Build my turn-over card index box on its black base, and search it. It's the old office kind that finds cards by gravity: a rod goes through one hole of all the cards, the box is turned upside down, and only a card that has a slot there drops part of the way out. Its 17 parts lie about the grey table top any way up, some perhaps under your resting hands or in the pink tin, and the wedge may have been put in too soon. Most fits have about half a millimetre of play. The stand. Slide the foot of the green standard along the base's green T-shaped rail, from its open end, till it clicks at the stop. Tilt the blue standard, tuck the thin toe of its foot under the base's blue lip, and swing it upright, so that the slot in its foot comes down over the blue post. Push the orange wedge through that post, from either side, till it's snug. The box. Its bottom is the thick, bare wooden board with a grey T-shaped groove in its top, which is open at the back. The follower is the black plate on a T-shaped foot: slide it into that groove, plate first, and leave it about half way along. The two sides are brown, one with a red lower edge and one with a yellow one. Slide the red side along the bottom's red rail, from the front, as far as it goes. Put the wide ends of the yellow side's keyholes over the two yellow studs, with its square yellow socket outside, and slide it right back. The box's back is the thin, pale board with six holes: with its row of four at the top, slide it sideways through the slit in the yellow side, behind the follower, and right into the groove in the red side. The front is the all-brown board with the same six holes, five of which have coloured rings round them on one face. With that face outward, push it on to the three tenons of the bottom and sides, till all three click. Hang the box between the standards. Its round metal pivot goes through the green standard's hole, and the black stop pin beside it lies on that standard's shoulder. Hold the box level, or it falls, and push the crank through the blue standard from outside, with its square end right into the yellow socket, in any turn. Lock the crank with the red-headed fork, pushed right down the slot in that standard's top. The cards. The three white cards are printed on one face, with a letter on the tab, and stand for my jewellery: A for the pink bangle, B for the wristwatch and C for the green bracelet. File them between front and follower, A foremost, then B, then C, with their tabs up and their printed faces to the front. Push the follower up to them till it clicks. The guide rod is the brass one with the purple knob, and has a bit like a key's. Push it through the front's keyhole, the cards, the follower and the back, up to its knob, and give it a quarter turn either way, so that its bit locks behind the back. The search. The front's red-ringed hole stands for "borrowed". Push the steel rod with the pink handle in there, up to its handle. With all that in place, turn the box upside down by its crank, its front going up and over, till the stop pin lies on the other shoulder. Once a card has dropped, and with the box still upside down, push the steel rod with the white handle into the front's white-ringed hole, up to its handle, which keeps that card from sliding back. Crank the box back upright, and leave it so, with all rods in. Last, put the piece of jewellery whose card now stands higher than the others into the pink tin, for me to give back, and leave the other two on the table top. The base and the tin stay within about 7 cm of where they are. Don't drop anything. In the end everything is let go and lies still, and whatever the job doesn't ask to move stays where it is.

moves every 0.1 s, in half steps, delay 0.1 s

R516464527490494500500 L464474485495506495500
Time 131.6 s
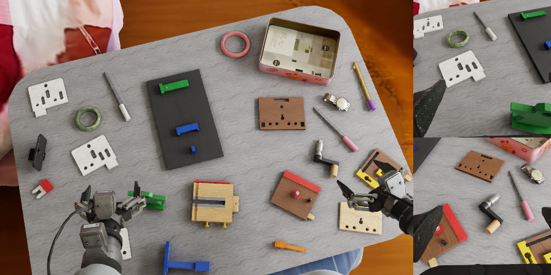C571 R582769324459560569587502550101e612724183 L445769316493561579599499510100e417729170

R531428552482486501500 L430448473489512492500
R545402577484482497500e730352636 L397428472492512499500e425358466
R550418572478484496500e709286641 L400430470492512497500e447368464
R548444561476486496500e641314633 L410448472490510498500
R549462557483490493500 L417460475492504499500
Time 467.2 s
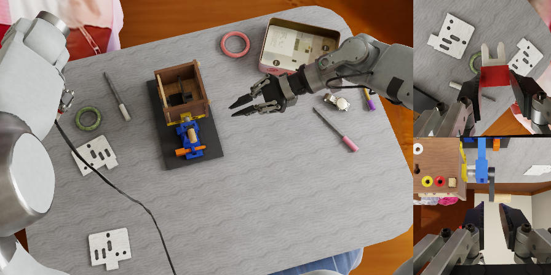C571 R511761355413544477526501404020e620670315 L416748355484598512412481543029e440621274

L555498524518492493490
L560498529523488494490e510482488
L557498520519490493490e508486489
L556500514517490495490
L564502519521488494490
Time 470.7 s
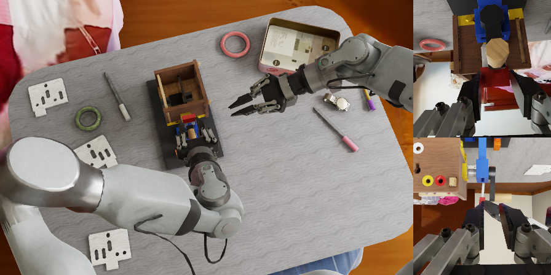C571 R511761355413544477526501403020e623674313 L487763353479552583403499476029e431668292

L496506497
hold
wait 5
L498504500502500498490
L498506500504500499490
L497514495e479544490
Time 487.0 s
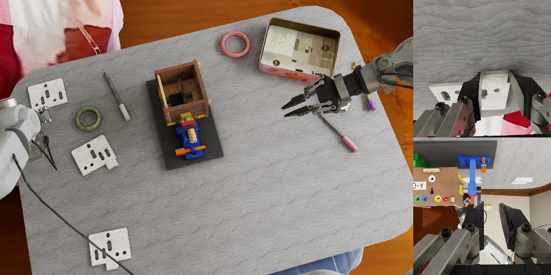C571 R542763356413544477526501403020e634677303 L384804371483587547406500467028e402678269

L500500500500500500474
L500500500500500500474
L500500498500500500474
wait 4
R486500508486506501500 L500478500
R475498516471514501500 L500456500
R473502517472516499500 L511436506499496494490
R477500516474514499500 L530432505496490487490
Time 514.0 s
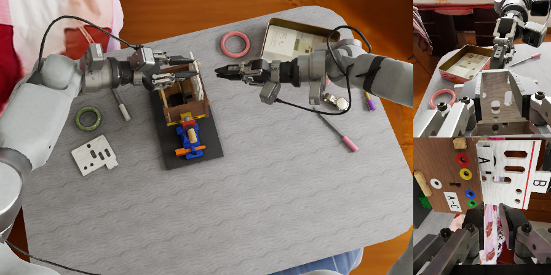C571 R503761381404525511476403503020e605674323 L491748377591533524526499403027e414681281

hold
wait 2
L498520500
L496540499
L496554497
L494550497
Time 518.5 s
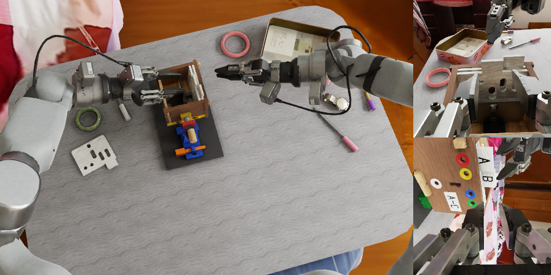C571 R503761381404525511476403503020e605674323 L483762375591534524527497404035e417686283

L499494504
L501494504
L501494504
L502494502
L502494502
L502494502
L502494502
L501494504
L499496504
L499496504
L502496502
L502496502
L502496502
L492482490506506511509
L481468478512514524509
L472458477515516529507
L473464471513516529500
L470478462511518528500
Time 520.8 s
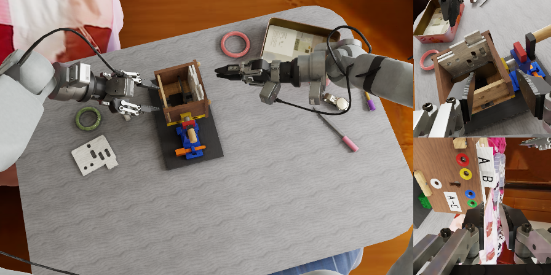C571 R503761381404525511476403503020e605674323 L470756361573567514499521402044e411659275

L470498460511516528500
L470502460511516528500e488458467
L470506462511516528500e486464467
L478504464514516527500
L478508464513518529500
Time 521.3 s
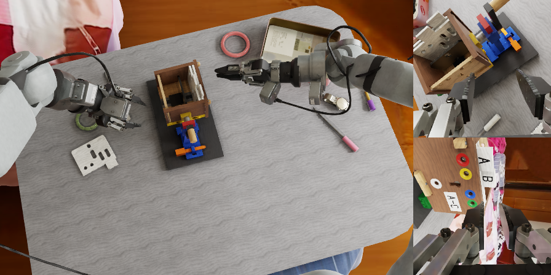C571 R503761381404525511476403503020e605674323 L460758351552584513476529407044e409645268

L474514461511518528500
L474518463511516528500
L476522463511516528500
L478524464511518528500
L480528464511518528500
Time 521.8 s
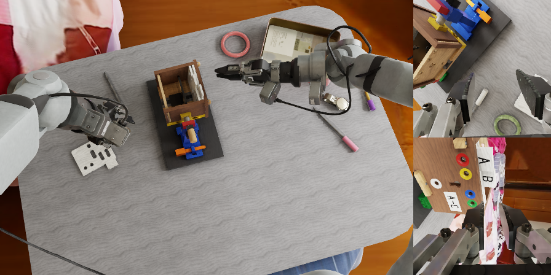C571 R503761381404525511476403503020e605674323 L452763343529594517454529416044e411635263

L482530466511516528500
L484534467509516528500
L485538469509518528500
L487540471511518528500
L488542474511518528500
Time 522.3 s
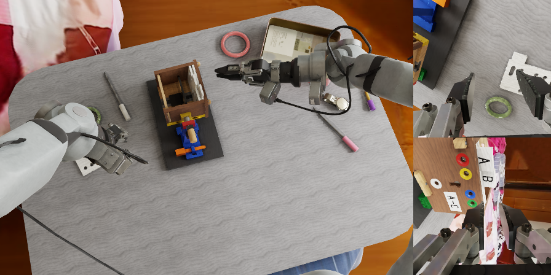C571 R503761381404525511476403503020e605674323 L445772336506597525435523428044e415631264

L491544472509518528500
L492550474509516530500
L494554475509516530500
L498552477508518526500e530534550
L498546479506514521500e521538542
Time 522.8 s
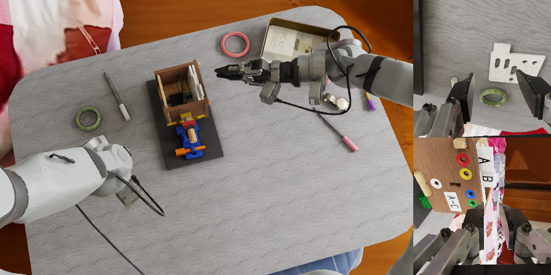C571 R503761381404525511476403503020e605674323 L441782333483591537420510441044e423632273

L499538484503510517500
L502532490500506510500
L498524498501504506500
L497520504e483530505
L497518504502502502500e478530500
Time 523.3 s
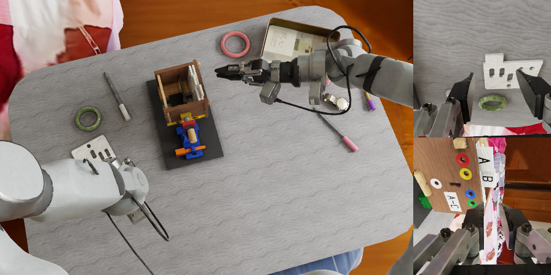C571 R503761381404525511476403503020e605674323 L439790330476588542415502447044e428639281

L499516504502500502500
L501514504
L501514506502502502500
L501510506e484522499
L502506502e483516495
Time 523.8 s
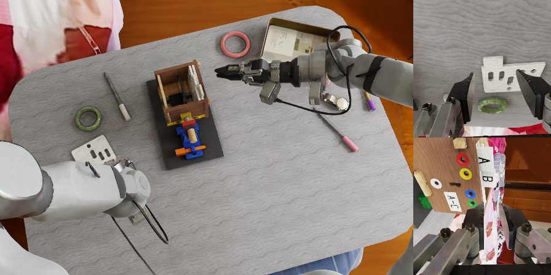C571 R503761381404525511476403503020e605674323 L438793331474586543415500448044e426644282

L504502501
L506500503
L504500503
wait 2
L499518508
L494530513
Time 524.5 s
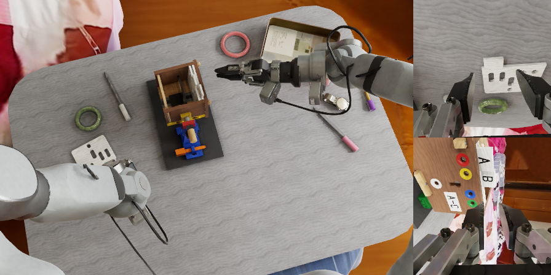C571 R503761381404525511476403503020e605674323 L438794332474586543415500448044e423646281

L494528511
L494522511
L494520509e486528500
L495518507e482528497
L497516506
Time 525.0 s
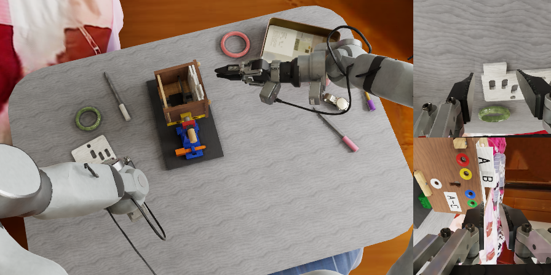C571 R503761381404525511476403503020e605674323 L437800334474586543414500448044e422652283

L499514508
L499512508
L499514508
L501510506e488518498
L501506504e487514496
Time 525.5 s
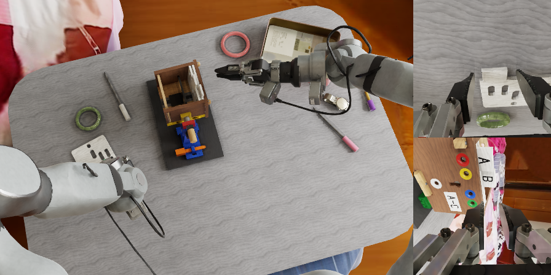C571 R503761381404525511476403503020e605674323 L436803336474586543415500448044e421655283

hold
hold
hold
hold
L500500500498500502460
L500500500500500502460
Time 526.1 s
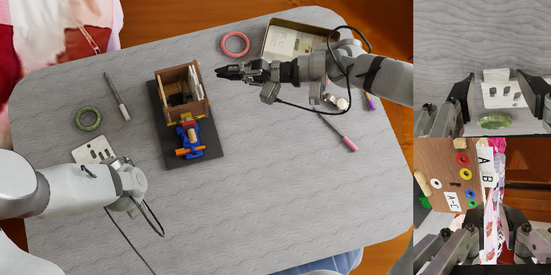C571 R503761381404525511476403503020e605674323 L436804336474587543415500448038e420657283

L502498502500500500468
L502500498500500500474
L502500500500500500474
L502500500500500500474
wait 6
R501496484500516500500 L500478500
R502492468500532500500 L500454500
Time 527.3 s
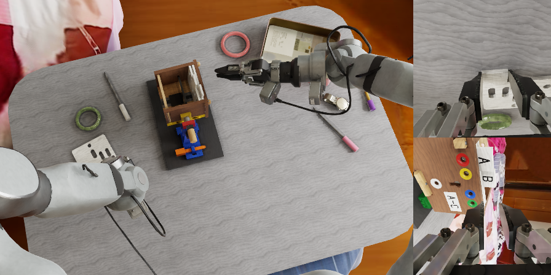C571 R503761381404525511476403503020e605674323 L436804336473587542415499448027e420657283

R500490445496530501500 L501432504499496494490
R494488444495524503500 L505426507496492487490
R493488460497518504500 L502436511498492487490
R495492459498522502500 L506434513497488483490
R499490459498530500500 L510430510492484476490
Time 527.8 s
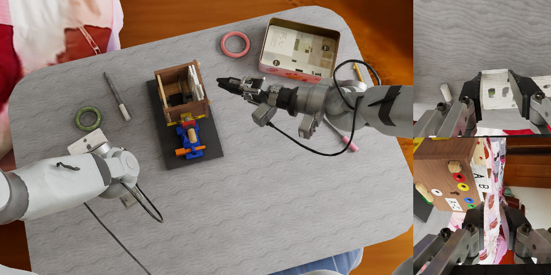C571 R504759374410524536477403509020e618669316 L436790336477589539417503444027e416646276

R495494460496518501500 L505446519497490483490
R493492460498518502500 L504446521497488483490
R502492466500530500500 L510438512490482476490
R495498459496516501500 L504444525499488484490
R493496458497516504500 L505446527499488484490
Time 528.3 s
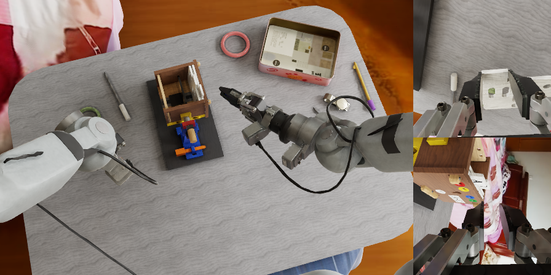C571 R505758368422525558479403513020e623669312 L440777336491596527427513433027e410639265

R504492468500530502500 L516442515490482476490
R493500458496518501500 L506448525499488486490
R491498460498518502500 L507448528499488484490
R500496465500528502500 L519442520490484476490
R489502457496516501500 L507450528499488486490
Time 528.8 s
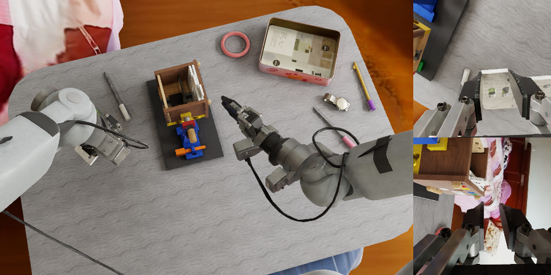C571 R507756362436524573483403517020e623675313 L443766339505598521438520424027e407637259

R490502478e459480527 L511452530499488484490
R494496497 L522446524490482474490
L509456528497486485490
L511460530497488485490
Re479482513 L527452529490484476490
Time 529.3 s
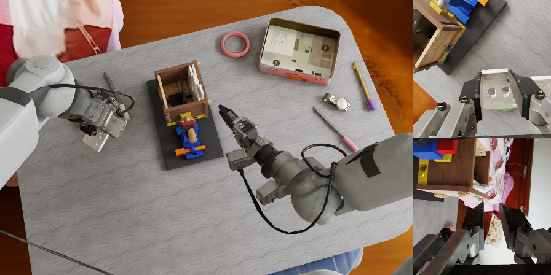C571 R505757357441525576485403520020e616676317 L448752345520596517454524414027e406637258

Re473478514 L515462531497488483490
L517466531497488485490
L533460532490482476490e511506520
L521468530497488483490
Re476482512 L517474531497488485490
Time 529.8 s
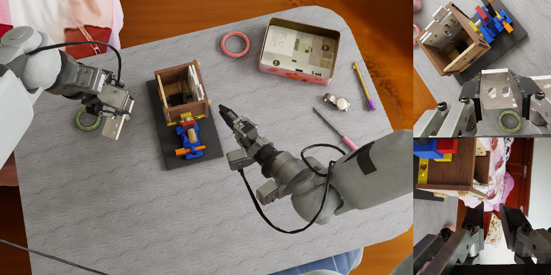C571 R505757357441525577485403520020e613673319 L455742352536592514471525408027e407639262

Re467476514 L534466537490484476490
L523476532495488485490
L522480536495486485490
L539474543490482476490
Re469480513 L524484535495488483490
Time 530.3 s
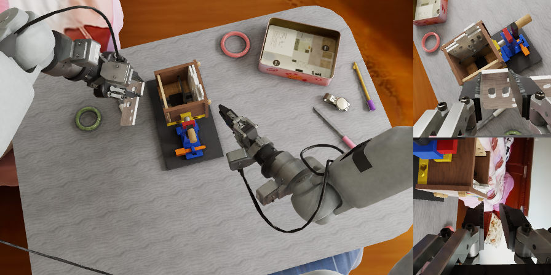C571 R505757357441525576485403520020e609670321 L463735360551585513487522403027e409643266

Re461474515 L524490535495488485490
L539486543492482476490
L529492534495488483490
Re472484509 L526500535493488484490
Re463480512 L542498548490484476490
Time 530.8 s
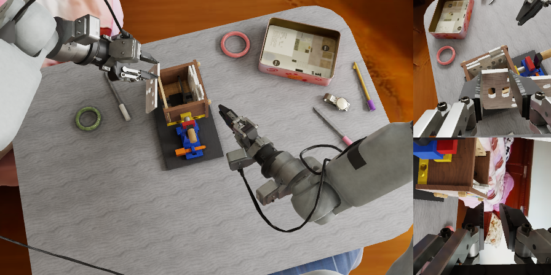C571 R505757357441525577485403520020e604666323 L472732369563577514502516401027e411650273

L531502534495490483490
L525512533495486485490
Re475488506 L535510543492482478490
Re468484509 L529516530493488484490
L518522524494490487490
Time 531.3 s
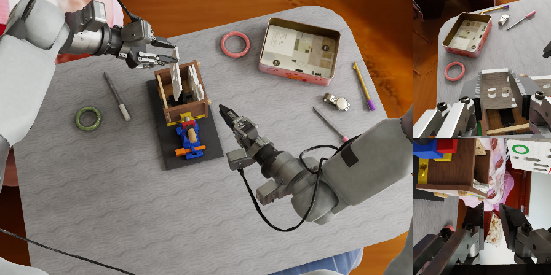C571 R505757357441525577485403520020e598663324 L481734378574565518517507402027e415659279

L517518527497490485490
L517526521496490487490
Re479490504 L513522519495492491490
Re473488505 L508510512497496495490
L505510507
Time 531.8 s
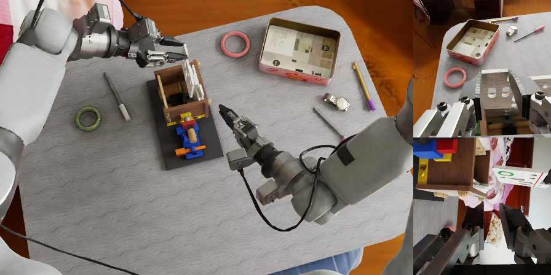C571 R505757357441525577485403520020e594661325 L486738383579558521525501403027e416666282

L503512505500498498490
L504514503
L504512503
Re483494503 L503510505
Re481494503 L503510505500498498490
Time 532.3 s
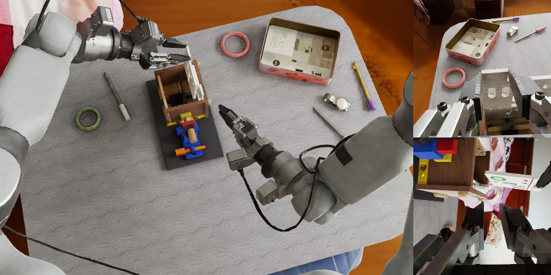C571 R505757357441525577485403520020e593660325 L487741383579557521525500403027e417668283

L501510504
L500506502
L499502504
L499500504
hold
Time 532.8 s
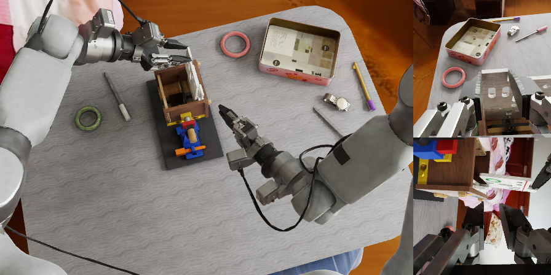C571 R505757357441525576485403520020e591659326 L487743384579557521526500403027e418670284

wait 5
L498502502
L498508502
L498514500
L498516498
L498514498
L498514500
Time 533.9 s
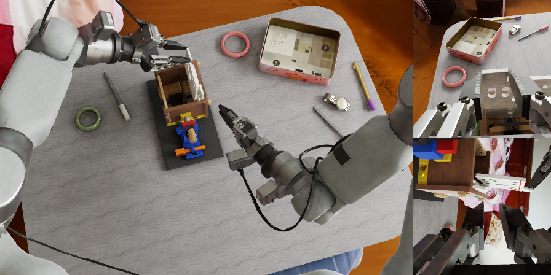C571 R505757357441525576485403520020e591659326 L487745384580556522526500404027e418671284

L498516500
L498516498
L498512498
L498506500
hold
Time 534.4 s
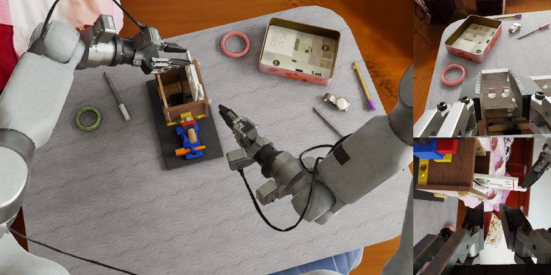C571 R505757357441525576485403520020e591659326 L487748384580556522526500404028e418673284

hold
L496522499
L494542499
L494552497
L494546497
L496532499
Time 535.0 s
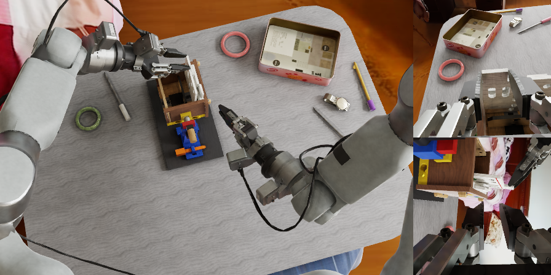C571 R505757357441525576485403520020e591659326 L486755384580556522526500403028e419677285

L496526499
L498522500
L496522499
L496520499
L496516499
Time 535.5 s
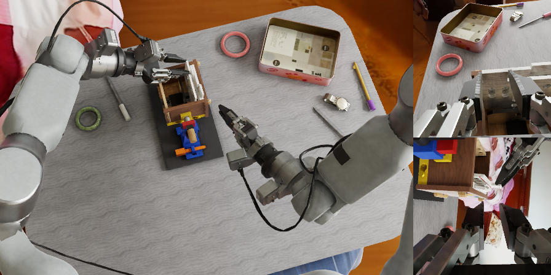C571 R505757357441525576485403520020e591659326 L486761384580556522526500403028e421681286

L498516498
L500516498
L500516500
L500510500
L498504500
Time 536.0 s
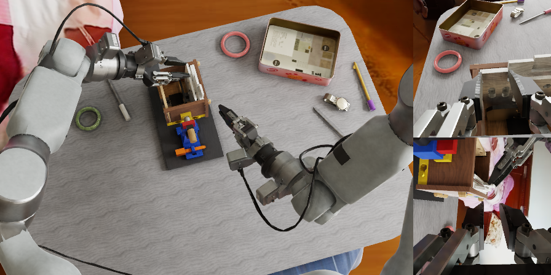C571 R505757357441525576485403520020e591659326 L486764384580556522526500404028e422683286

hold
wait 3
L500500500500500500514
L500500502500500500508
L500498502500500500506
hold
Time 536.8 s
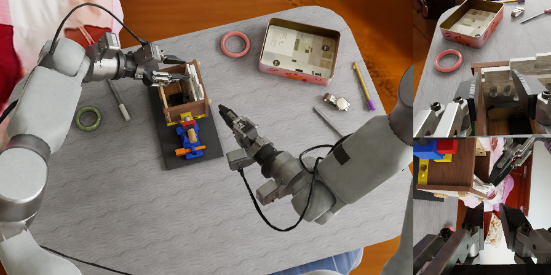C571 R505757357441525576485403520020e591659326 L485764384579557522526501404035e421683286

L479482492
L456466484
L463470493
L490486498
L507498497
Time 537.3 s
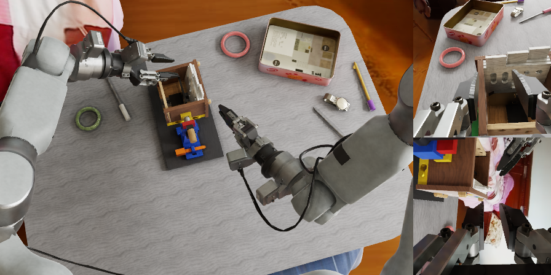C571 R505757357441525576485403520020e591659326 L479760383579557522527501404035e418681284

L505500497
hold
hold
hold
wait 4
R498498502499494494540 L477498480
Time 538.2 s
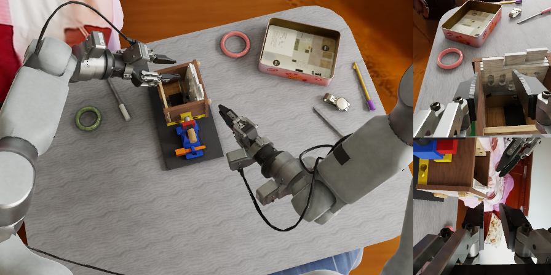C571 R505757357441525576485403520020e590658326 L480760382580556522526500403035e417680284

R495498505499490486540 L457500458
R492492509499488482540 L446502450
R493492505498492487522e459444491 L470500464
R495492507498492487510e451442487 L472500465
R493496505497488483500 L461500455
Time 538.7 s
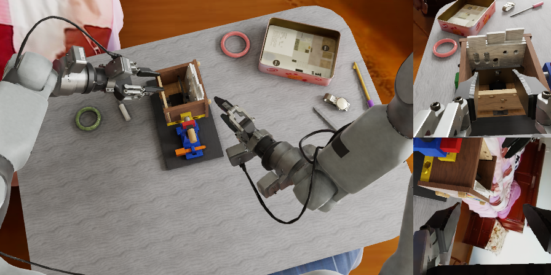C571 R504756358439534571472406521070e584647323 L470760373579557522526500404035e409677277

R492492509499488482500 L446502448
R495492507500492488500 L466502463
R495492507500492488500 L470502464
R494496509497488483500 L461502455
R492490513499486482500 L448504448
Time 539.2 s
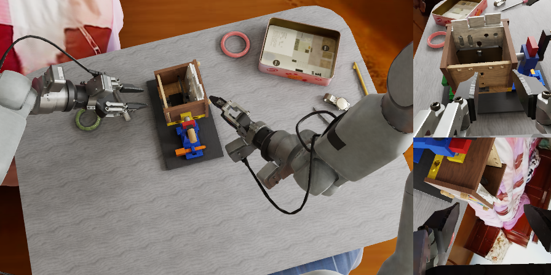C571 R502756358438545564457412520071e577635319 L460761363580557522526500404035e402675268

R498490514502492488500 L468502464
R496494509500492488500e515480486 L470502464
R495498507497490481500e517474483 L461502455
R489486514499490484500 L446506448
R488488510500492490500 L466504463
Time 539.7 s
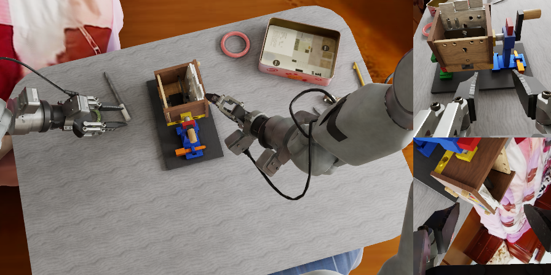C571 R501756360440556557443420518071e576626314 L449762351579557522526500404035e395674258

R492492511499490486500 L467504466e488490478
R492496509496486479500e509476481 L461502457e485490471
R491488517501488482500e524486488 L457506458
R487486518499488482500 L479504480
R484492511496482475500 L499498496
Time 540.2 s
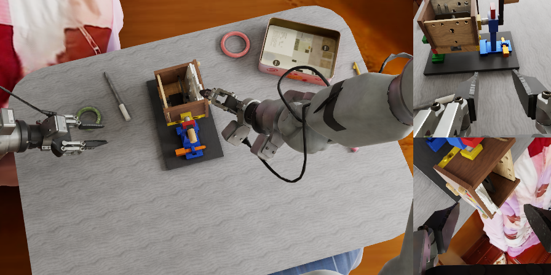C571 R499755362444567549429431513071e574620309 L439764342579557522527500404035e391672251

R482484521499480471500e493482484 L504498501
R486486522497482471500e507494493
R480484523496482475500
R478486522499480473500
R482488523499480471500e486508508
